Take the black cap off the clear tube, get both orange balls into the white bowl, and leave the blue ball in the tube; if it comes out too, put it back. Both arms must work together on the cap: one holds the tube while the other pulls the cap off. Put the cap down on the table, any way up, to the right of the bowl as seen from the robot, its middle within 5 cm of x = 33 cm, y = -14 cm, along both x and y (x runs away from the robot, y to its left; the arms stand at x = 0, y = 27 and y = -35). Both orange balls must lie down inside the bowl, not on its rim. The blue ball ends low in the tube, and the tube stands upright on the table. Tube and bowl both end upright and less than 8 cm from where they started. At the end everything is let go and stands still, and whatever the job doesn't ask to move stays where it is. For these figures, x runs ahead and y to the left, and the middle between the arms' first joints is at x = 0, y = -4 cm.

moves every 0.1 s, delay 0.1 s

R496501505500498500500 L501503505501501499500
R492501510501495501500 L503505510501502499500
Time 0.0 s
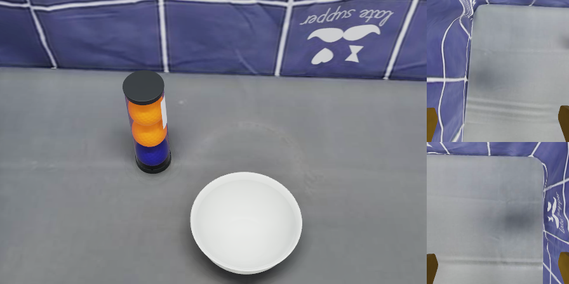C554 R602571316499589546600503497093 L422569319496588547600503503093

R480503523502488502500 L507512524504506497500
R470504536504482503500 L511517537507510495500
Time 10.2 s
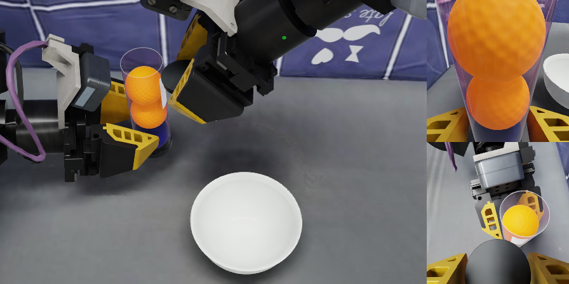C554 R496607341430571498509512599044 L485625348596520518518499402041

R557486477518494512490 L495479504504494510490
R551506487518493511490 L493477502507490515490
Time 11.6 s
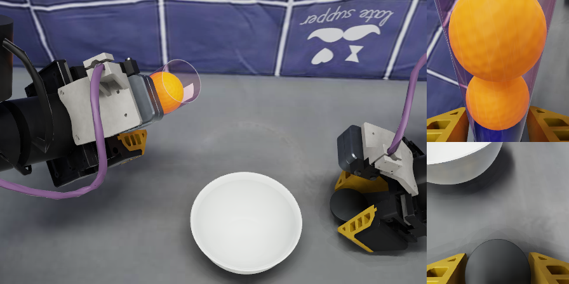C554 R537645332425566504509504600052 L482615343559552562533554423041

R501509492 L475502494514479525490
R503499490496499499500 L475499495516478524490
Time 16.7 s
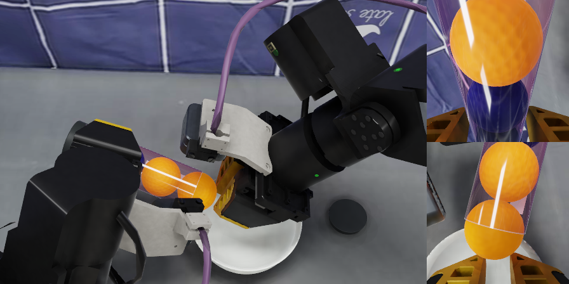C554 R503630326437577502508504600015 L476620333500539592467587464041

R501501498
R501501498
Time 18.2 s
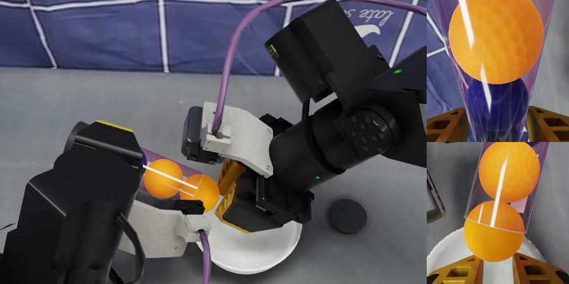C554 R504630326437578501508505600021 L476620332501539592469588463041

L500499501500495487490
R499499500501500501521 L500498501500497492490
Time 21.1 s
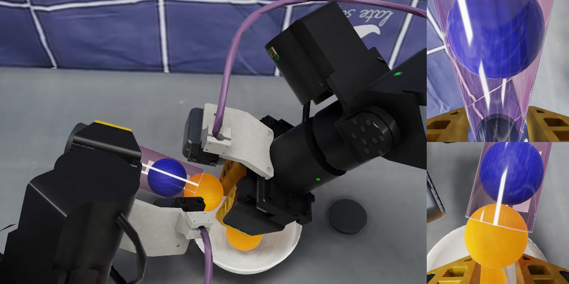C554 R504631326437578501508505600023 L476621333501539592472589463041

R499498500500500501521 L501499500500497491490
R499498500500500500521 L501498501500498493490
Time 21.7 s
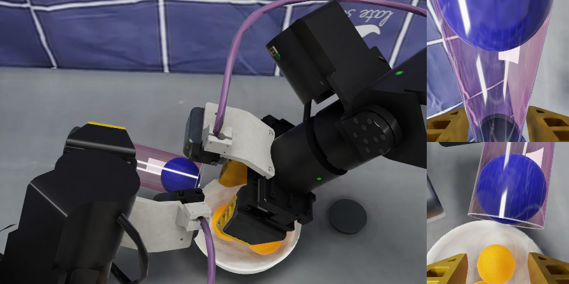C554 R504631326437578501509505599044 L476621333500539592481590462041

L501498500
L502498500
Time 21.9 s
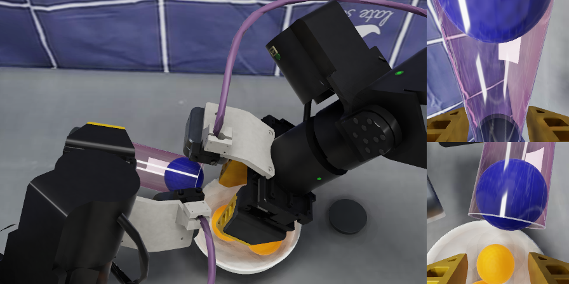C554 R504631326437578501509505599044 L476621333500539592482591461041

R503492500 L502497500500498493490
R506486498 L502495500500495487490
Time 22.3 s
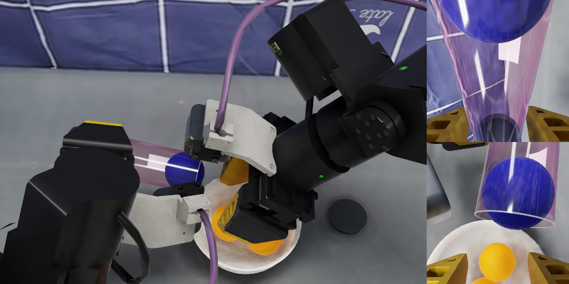C554 R505627325437578501509506599044 L477619333501540592491592461041

R534465485 L512495502480514477490
R538473482 L511491505477517473490
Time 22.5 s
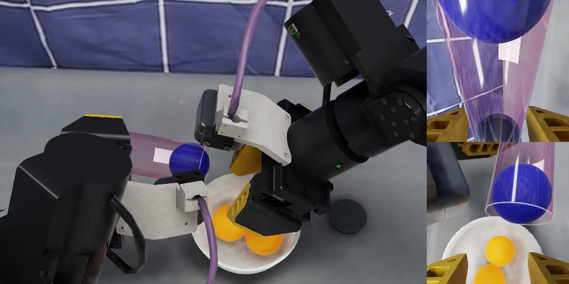C554 R508620324436577503510504599044 L478617333508543590498590457041

R535488479497497499500 L513491505475519470490
R532501477495496497500 L517495501473522469490
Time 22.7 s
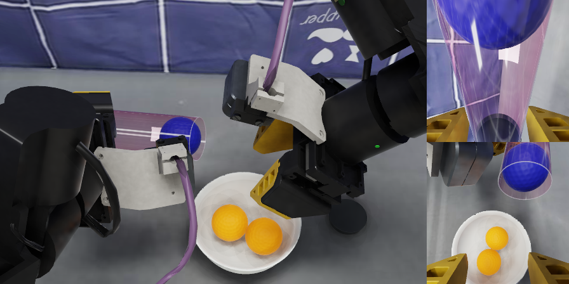C554 R513612324435576507512501599044 L477613337518548586508586450041

R524511479494496496500 L520499498472523468490
R518513483495496497500 L520502496472524467490
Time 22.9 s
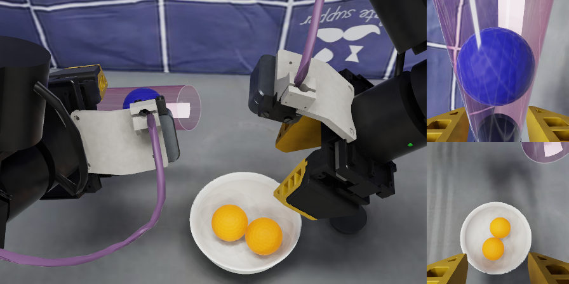C554 R517610322435576506512502599044 L477609340532552579518579441041

R511513486496496498500 L521506497472524467490
R508513489496496498500 L520510497471524467490
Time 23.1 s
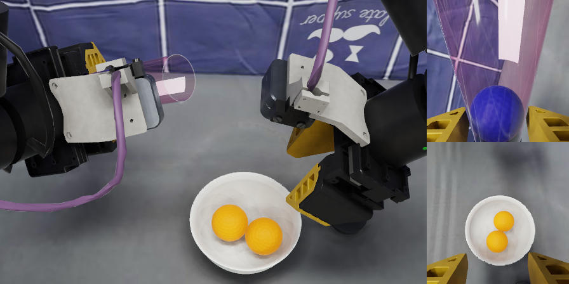C554 R520610320436577505511503599044 L477606342550553568526566430041

R506513492497496499500 L520508498472524467490
R505513493497497499500 L519503499474524466490
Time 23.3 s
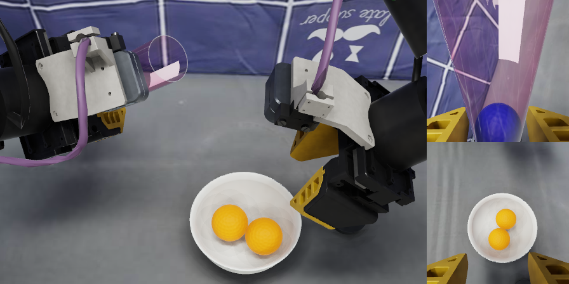C554 R520610320436577504511503599044 L478606344560553560529556422041

R504512494497497499500 L518501501476524465490
R504512493497497499500 L516501502478523465490
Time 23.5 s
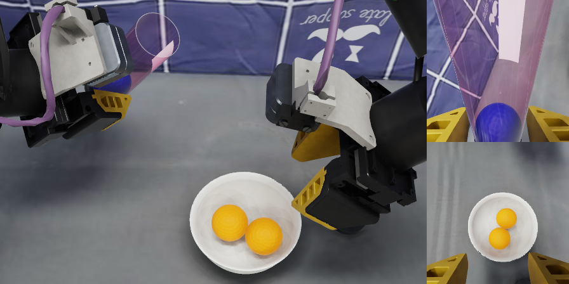C554 R520610319436577504510503599044 L479605347573548549530543415041

R503511494498498499500 L514507506483521468490
R502509496 L511509512489519470490
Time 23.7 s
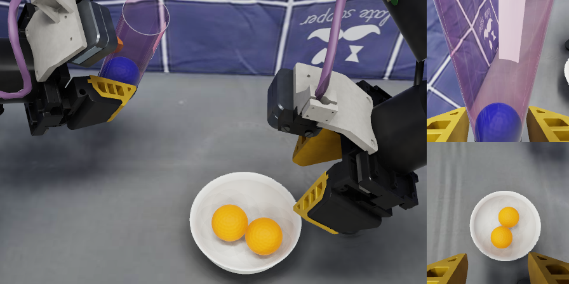C554 R521611319436577503509504600044 L480605349583540539529528409041

R501505498 L510527508492515477490
L508544503493512483490
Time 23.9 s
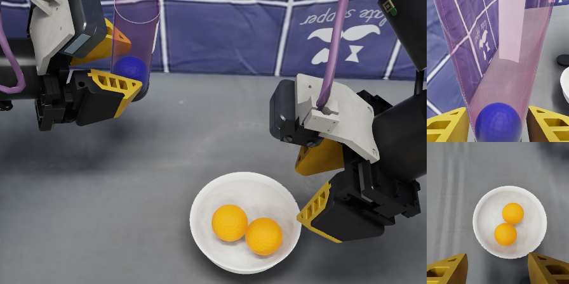C554 R521613318437578501508505600044 L482609353591528530526517405041

L508555493492509489490
L507562485491507493490
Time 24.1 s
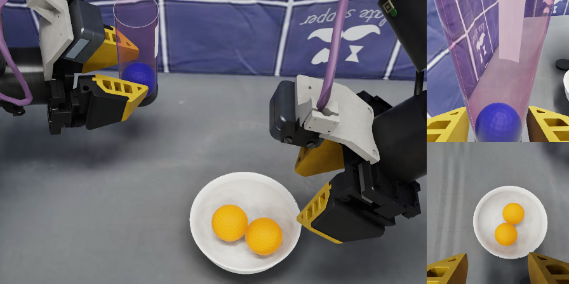C554 R521613318437578501508505600044 L482613354593525527524514404041

L507560479490506495490
L506554477489506497490
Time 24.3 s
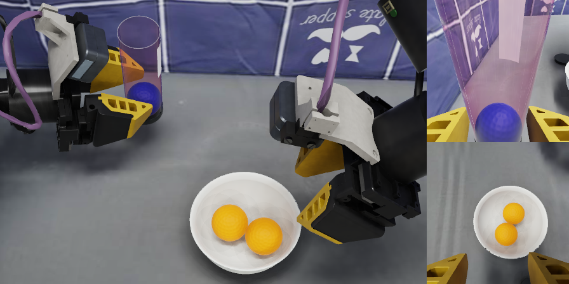C554 R521613317437578501508505600044 L483623354594524525523508403041

L505543479491505497490
L505534480492505498490
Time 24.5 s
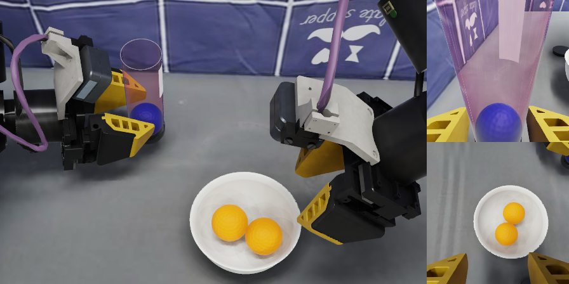C554 R521613317437578501508505600044 L483627353594524524523506403041

L505527481493505498490
L505523481493505498490
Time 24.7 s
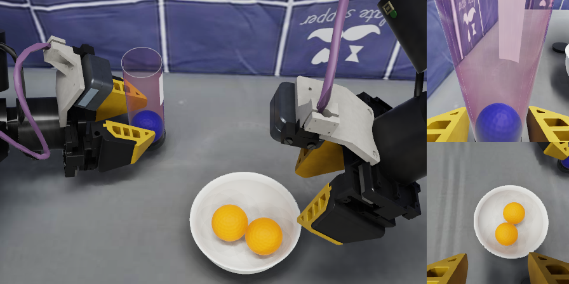C554 R521613317437578501508505600044 L483630353594524524523505403041

L505521482494505498490
L505522482493505498490
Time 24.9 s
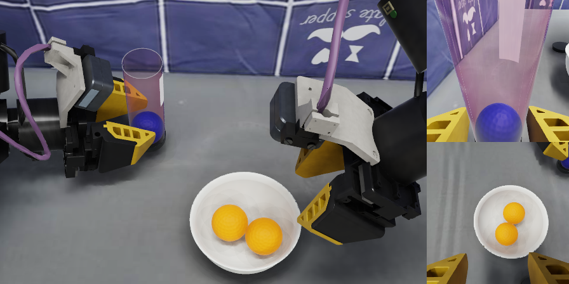C554 R521613317437578501508505600044 L483630353594524524523505403041

L505522481493505498490
L505522481493505498490
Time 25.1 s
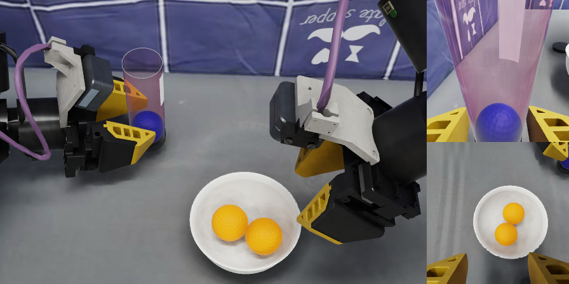C554 R521613318437578501508505600044 L483630352594524523523504403041

L504519484494504499490
L502510490497503499490
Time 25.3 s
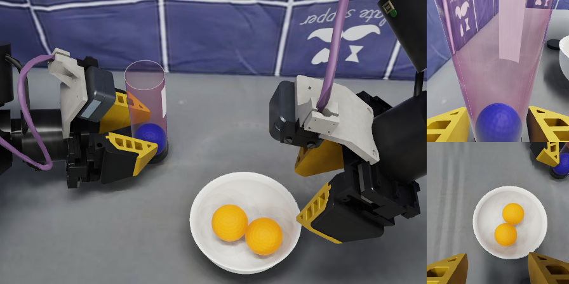C554 R521613318437577501508505600044 L484634349595524520520499402041

L500502496
L500503497
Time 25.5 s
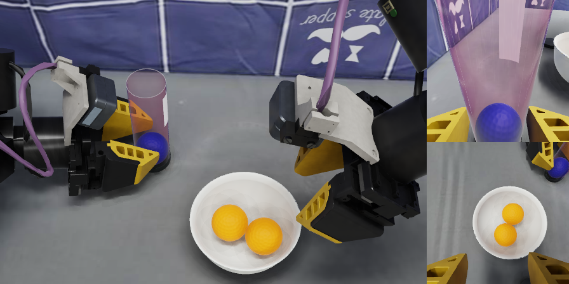C554 R521613318437577501508505600044 L484634349595523519520499402041

L500503498
L500503499
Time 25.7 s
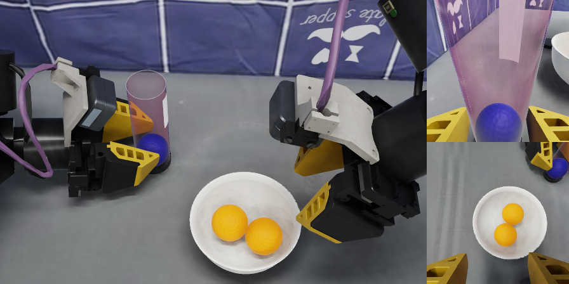C554 R521613318437577501508505600044 L484634348596523518519499402041

L499502500
L499502500
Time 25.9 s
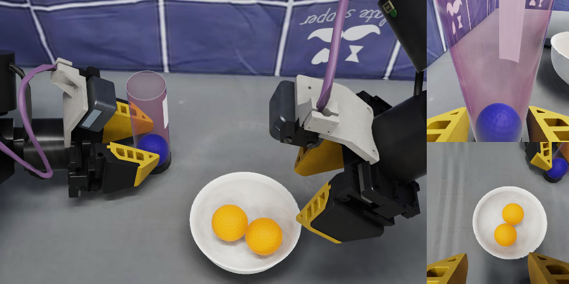C554 R521613318437577501508505600044 L484634348596523518519499402041

L500502500
L500502500
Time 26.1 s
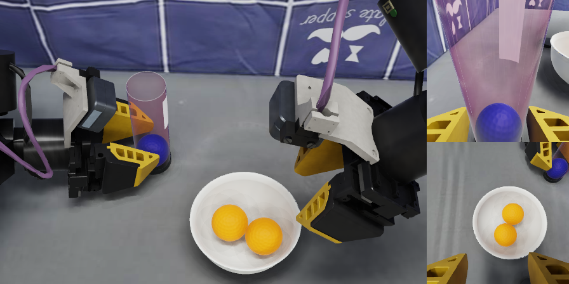C554 R521613318437577501508505600044 L484634348596523518519500402041

L499502500
L499502500
L500502500
L500502500
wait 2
L500502500499499500536
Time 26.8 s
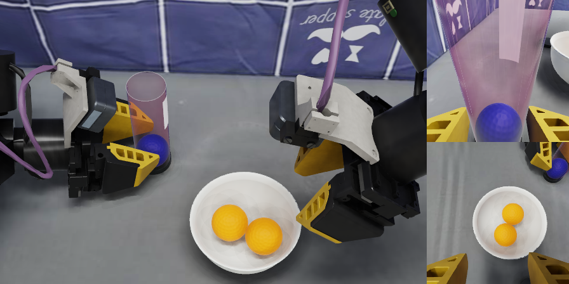C554 R521613318437577501508505600044 L484634348596523518519500402041

L499502500499499500536
L500502500499499500530
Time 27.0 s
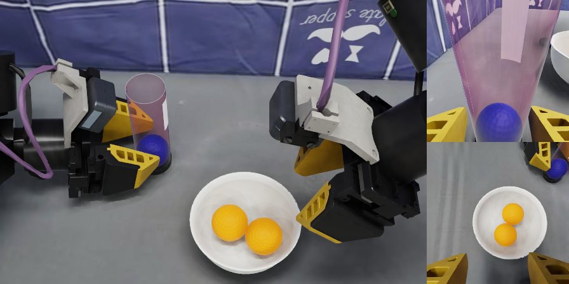C554 R521613318437577501508505600044 L484635348596523518519499402059

L500498501
L500496503
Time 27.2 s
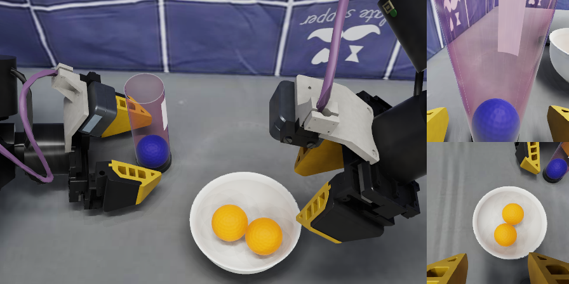C554 R521613318437577501508505600044 L484636347596523518519498402075

L500496503
L500496503
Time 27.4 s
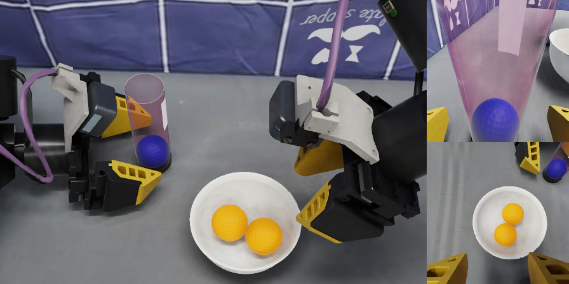C554 R521613318437577501508505600044 L484636347596523518519497402075

L500496503
L500496502
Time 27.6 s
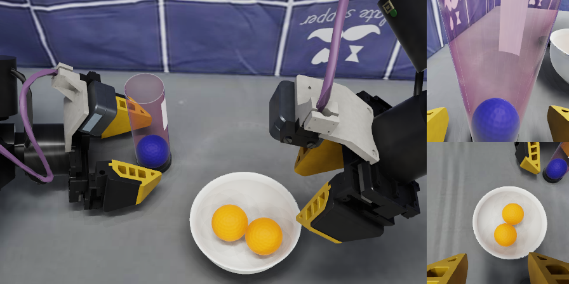C554 R521613318437577501508505600044 L484636347596524518519496402075

L495495501502499501500
L491494500502497501500
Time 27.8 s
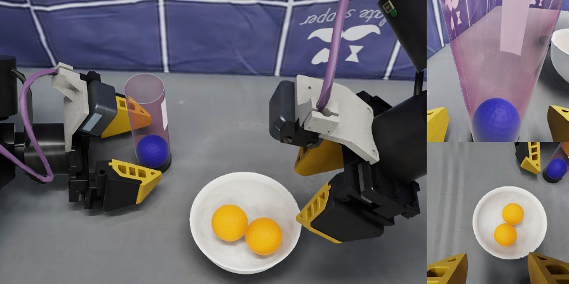C554 R521613318437577501508505600044 L484636348595524518519497402075

L479489497502492502500
L469482495502488502500
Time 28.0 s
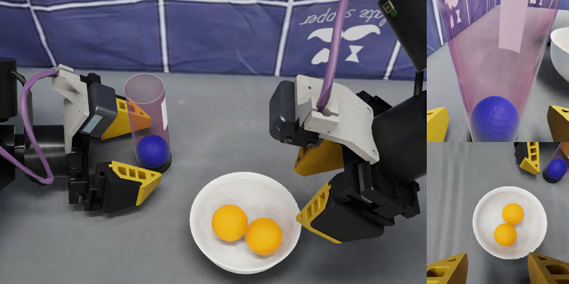C554 R521613318437577501508505600044 L484637346595525518520495402075

L461471498504484503500
L459464502506482503500
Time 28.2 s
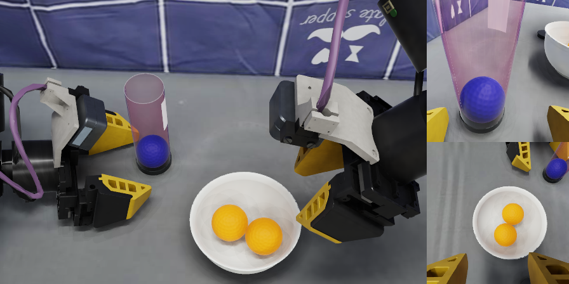C554 R521613318437577501508505600044 L479637344594527523526492404075

L469468503506486503500
L478476502505489502500
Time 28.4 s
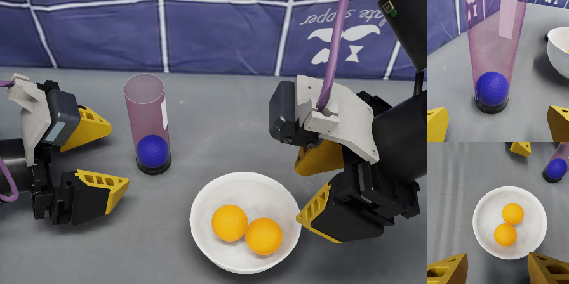C554 R521613318437577501508505600044 L472631343590528534536495407075

L488484504504494501500
L492488503503496501500
